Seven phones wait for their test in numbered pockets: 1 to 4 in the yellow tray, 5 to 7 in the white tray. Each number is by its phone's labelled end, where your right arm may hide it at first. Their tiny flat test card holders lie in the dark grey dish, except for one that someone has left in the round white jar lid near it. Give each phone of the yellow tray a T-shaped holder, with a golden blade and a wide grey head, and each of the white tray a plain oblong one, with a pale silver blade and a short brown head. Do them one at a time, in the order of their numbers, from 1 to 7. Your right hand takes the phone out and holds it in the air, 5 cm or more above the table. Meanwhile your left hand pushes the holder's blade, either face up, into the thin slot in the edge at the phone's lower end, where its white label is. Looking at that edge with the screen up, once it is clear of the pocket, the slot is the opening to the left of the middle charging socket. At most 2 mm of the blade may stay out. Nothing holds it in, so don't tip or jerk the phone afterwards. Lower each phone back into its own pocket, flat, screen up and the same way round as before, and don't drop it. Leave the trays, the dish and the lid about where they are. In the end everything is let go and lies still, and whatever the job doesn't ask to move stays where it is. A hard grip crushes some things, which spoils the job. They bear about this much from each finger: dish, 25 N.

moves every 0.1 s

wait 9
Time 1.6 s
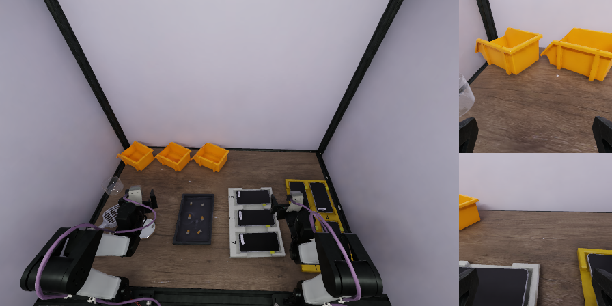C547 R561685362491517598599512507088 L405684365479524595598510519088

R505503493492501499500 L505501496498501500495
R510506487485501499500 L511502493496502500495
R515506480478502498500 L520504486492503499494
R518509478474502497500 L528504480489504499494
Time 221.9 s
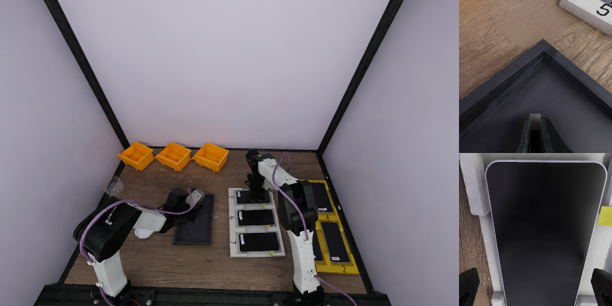C547 R531706375497600498497498400088 L469710367550565558572506431007

R502523496494501498500 L501502497499501500495
R502524496494501498500 L501502497499501500507
R502524496494501498500 L501502497
R503523495494501498500 L500502497
R503521495494501498500 L500502497
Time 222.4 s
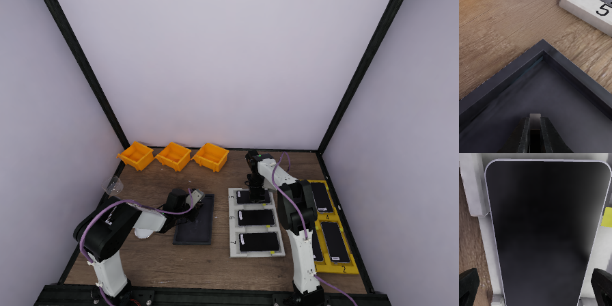C547 R531707375497600497497497400088 L469710367550565558572506431007

R503520495495501498500 L500502497
R503519495495501498500 L500502497
R502512496497501499500 L500502497
R502505497 L500502498
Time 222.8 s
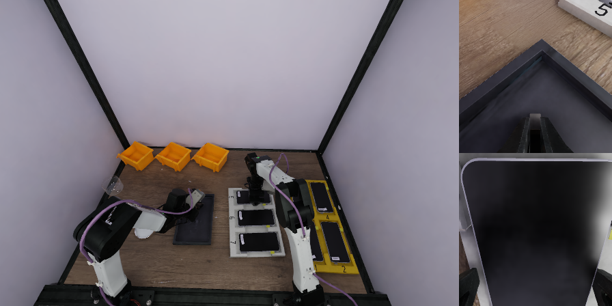C547 R531712374498600493496493400088 L470710367550565557572506431007

R501501499 L500501498
L500502498
R501500498 L499502498
R501500498 L499502498
R501500498 L499502498
R501500498 L499501499
L499501499
L499501499
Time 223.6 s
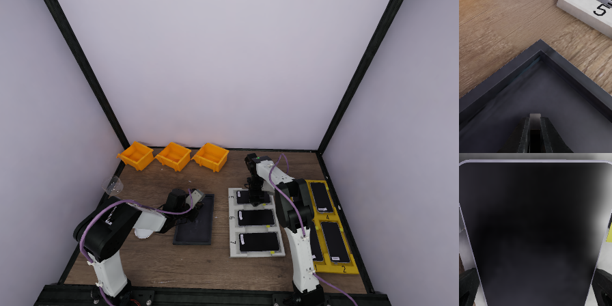C547 R531712374498600493496493400088 L470710367551565557572505431007

L499501499
hold
L499501499
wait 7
R500499500500500500460 L499499500500500500500
R500499500500500500460 L500496500501500500500
R500494501500500500460 L500491501502500499500
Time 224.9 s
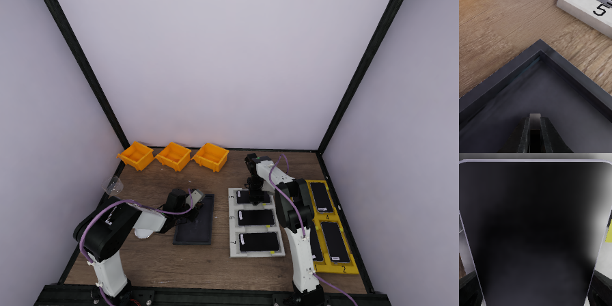C547 R531712374498600493496493400076 L470710367551565557572505430007

R500490501500500500460 L501487502503500499500
R500478501501500500460 L501480503503500499500
R499466501 L501473504504499499500
R494456498501496500490 L502464500504500499500
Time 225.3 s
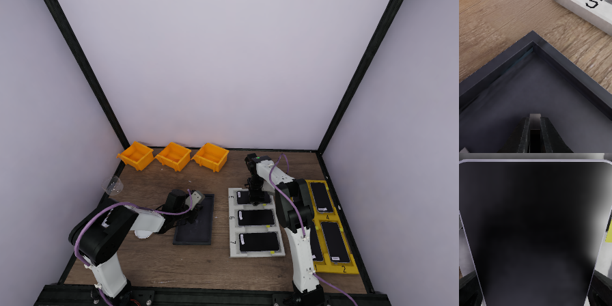C547 R532711373499600491496491401076 L469710363550568553571503429007

R488447497502492501490 L504455499505499499500
R479451492503485501490 L509450492507499498500
R472457485502479501490 L513448487509499497500
R477468487502482501490 L510459495509497497500
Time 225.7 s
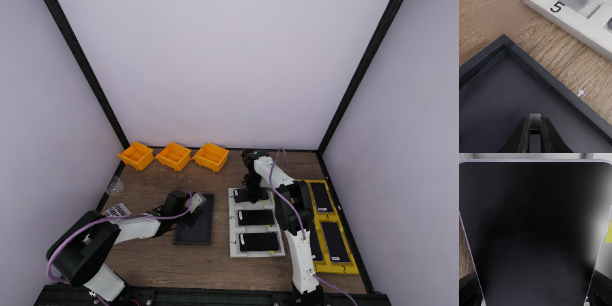C547 R528703371499600491504491400076 L472703356552570549567502426007

R477473487502480501490 L508463493508495498500
R477475488503479501490 L507464493508494498500
R482477491503482501490 L505466498509493498500
R479475488503480501490 L509460498510494496500
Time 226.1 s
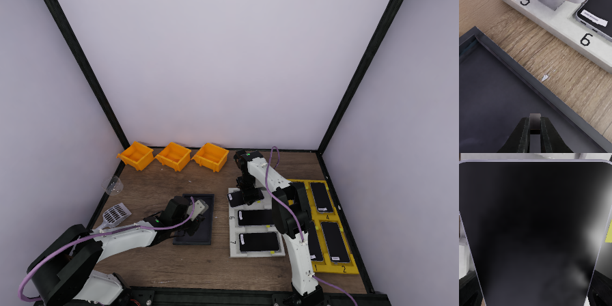C547 R521699366501600491523491403076 L475699345552572545565502424007

R475475484502477501490 L509460500510493496500
R473476482502476501490 L509463500509493496500
R474477483502476501490 L510463503509493496500
R477477486502479501490 L509466509509493495500
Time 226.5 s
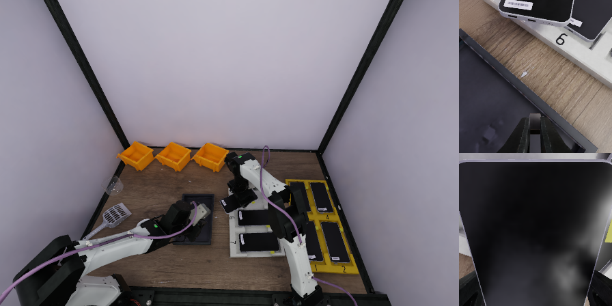C547 R513697361502600491542490410076 L477696338551574544564502423007

R483478490502482501490 L508469517509492495500
R487479493502485501490 L510468523511493494500
R488478496503488502490 L512465527512493493500
R488477498504489502490 L514463530513493492500
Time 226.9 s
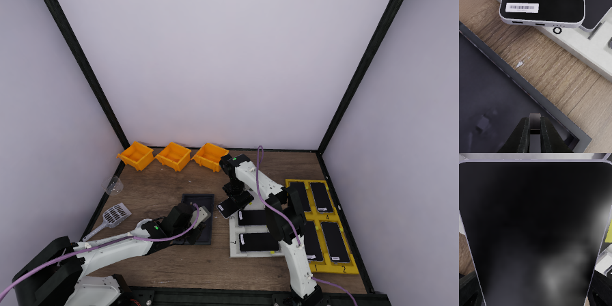C547 R510697357504599489553488416076 L477697336548576543565502424007

R487477498504490503490 L516462531513494492500
R489477500504492503490 L516461531513494492500
R489477500504492503490 L517460533513494491500
R489476500504492503490 L518460534513494491500
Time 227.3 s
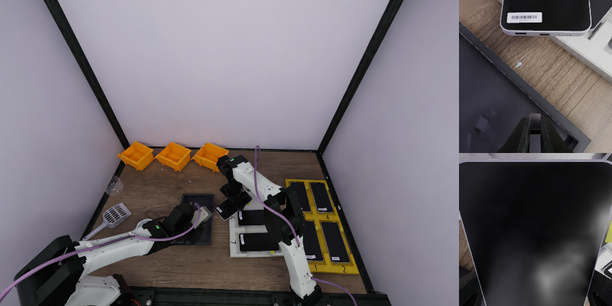C547 R508696356505599489558488419076 L477697336548577543565502424007

R490477501504493503490 L517461534513494491500
R491478501504494503490 L516462533513494491500
R493479502504496503490 L515461531514494491500
R495480503504497503490 L515461531514494491500
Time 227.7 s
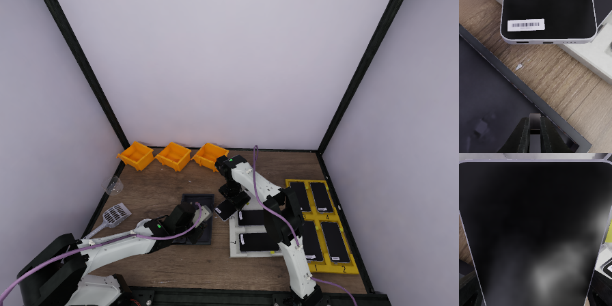C547 R507696355505599489561488421076 L478697337548577543565502424007

R495480504504497503490 L515461531514494491500
R495480503504497503490 L514461531514494491500
R495481503504498502490 L514463529513495491500
R496486502503498502490 L512469523511497492500
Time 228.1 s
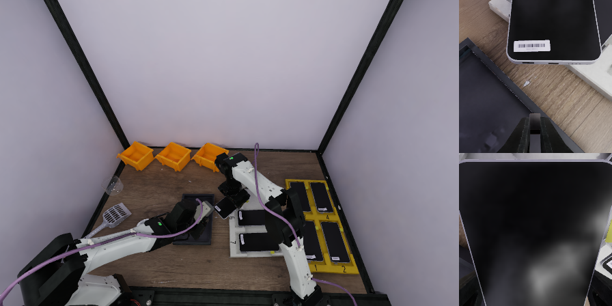C547 R506691356503600493562492422076 L480692341548573549568505427007

R498494500 L508479515508498494500
L505487509505499496500
R501505500 L504493504503500497500
R501506500 L503496502
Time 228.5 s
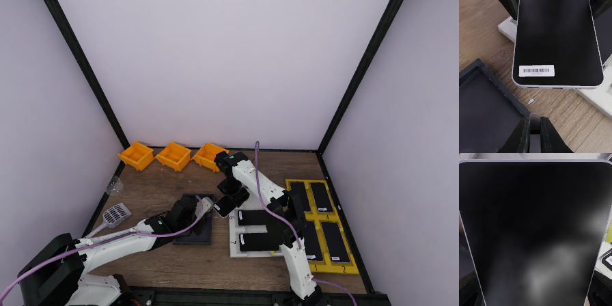C547 R506689356502600494563494423076 L482688344550568553569506428007

R501506500 L502498500
R501506500
R501506500 L500501499
R501505500 L499502498
R501505501 L499502498
R501505501 L500502498
R501505500 L499502498
R501505500 L499502498
R501505500 L499502499
R501505500 L499502499
R501505499 L499502499
R501505499 L499502499
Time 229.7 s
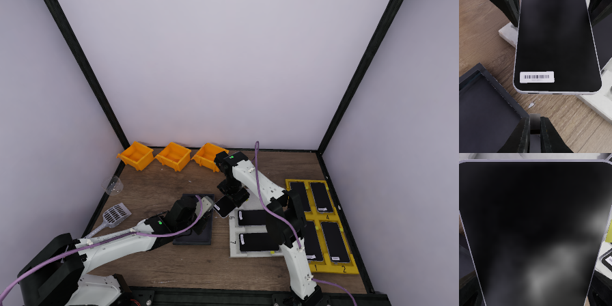C547 R506689356502600494563494423076 L482687344551567554569506428007

R501504499 L499502499
R501503499 L499502499
R500501500 L499502499
L499502499
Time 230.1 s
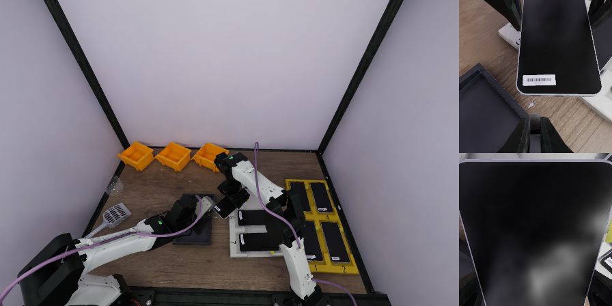C547 R506691355503600492563492423076 L482687344551567554569506428007

L499502499
L499501499
L499502499500501500500
L499502499501501499500
L500502500502502498500
L500502500503503497500
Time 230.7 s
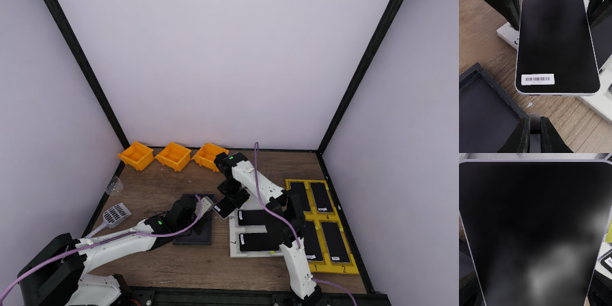C547 R506691355503600492563492423076 L482688344552567553568505427007

L501501501504503496500
L502499501505504496500
L503497502505504495500
L504497502506504495500
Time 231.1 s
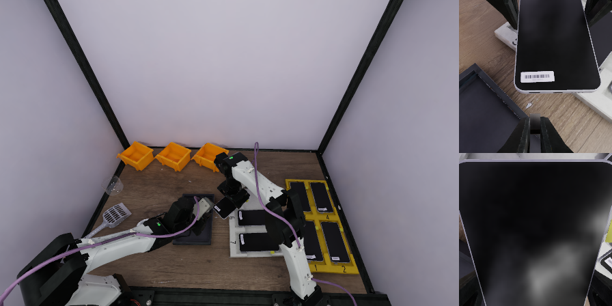C547 R506691355503600492563492423076 L482688344555564553567504426007

L503497502505503495500
L504497501505503496500
L503498501504503497500
L502498501504503497500
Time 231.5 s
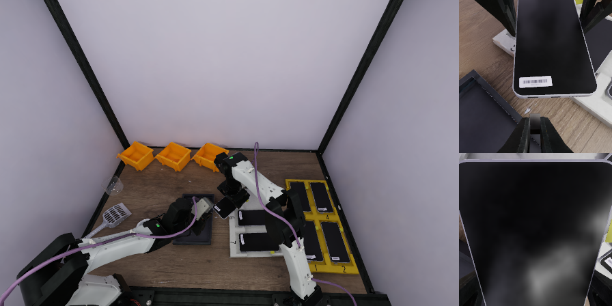C547 R506691355503600492563492423076 L483688344558561553565504424007

L501500501503502498500
hold
hold
hold
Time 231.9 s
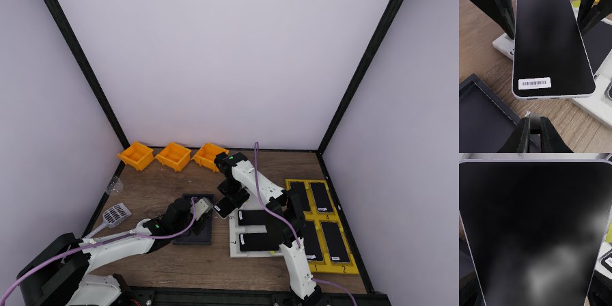C547 R506690356503600493563492423076 L483687345560559554565504424007

hold
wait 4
L500501500
L501501501499499501500
L502500502
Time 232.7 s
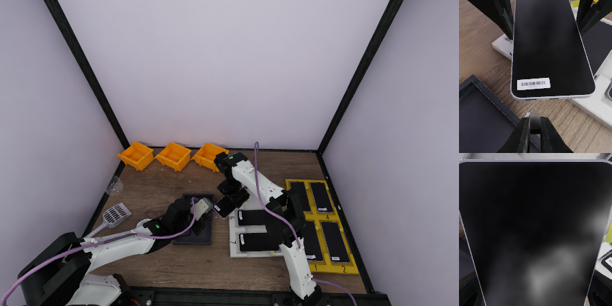C547 R506690356503600493563492423076 L483688345560559554564504423007

L503499503499498502500
L504497504499498502500
L505495506499497501500
L506492508499496501500
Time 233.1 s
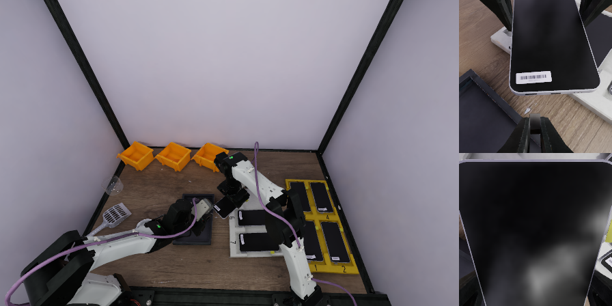C547 R506690356503600493563492423076 L483690345559561553564504424007

L507489510500496501500
L506488509500496500500
L505489506500497500500
L504491504
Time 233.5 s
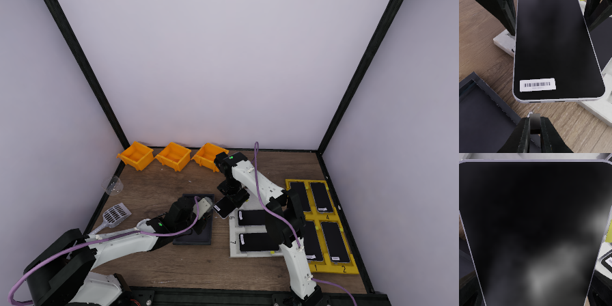C547 R506690356503600493563492423076 L483689346558561554565505424007

L504491504
L505490504
L504491504
L502495502
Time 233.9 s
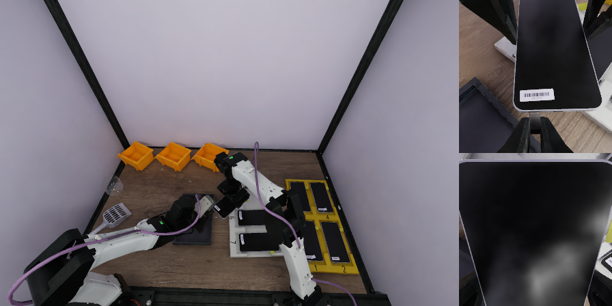C547 R506690356503600493563492423076 L484687347557561555566505425007

hold
hold
hold
hold
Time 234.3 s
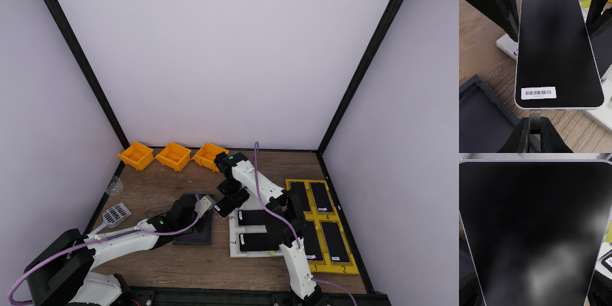C547 R506690356503600493563493423076 L484688347556562555567505426007

L501498501
L501498501
L501498501
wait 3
R498500499
R497500498500499500490
R496500498
R496500498
R496500498
R497501497
R497501497
R498501498
R498501497
R499501498
R499501498
R499501498
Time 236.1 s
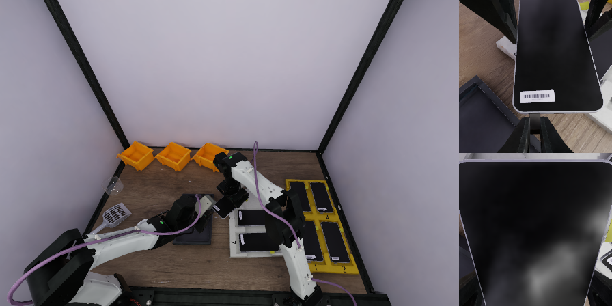C547 R505690356503600493564493423076 L484687347556562555567505426007

R499501498
R499501498
R499501498
R499501499
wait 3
L500498500
L500498500
L500497500
L501497501
L501497501
L502497502
L503497503
L504498504
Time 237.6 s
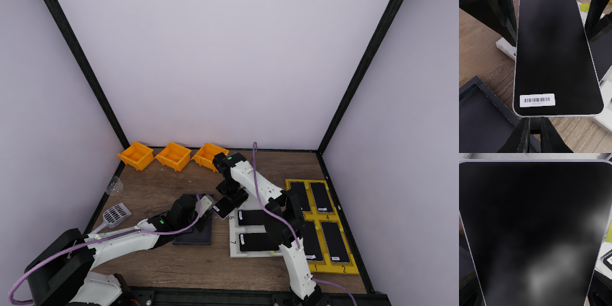C547 R505690355503600493564493423076 L484687347556562555567505426007

L505498504
L505498504
L504498504
L504498503
